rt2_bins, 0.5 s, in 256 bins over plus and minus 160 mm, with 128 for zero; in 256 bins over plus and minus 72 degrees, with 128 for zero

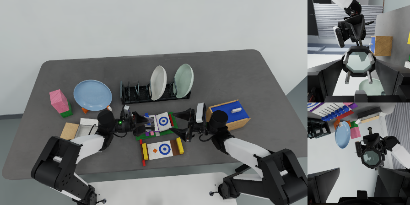R 262 -78 191, 30 95 -8, -92 31 25, 77. L 255 20 198, -1 -100 0, -3 0 -100, 58. Camera -85 25 878, 55 -3 -83, -6 -100 -1

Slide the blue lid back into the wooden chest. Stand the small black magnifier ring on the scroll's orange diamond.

0 124 157 129 128 110 150 32 128 128 128 128 128 128 132
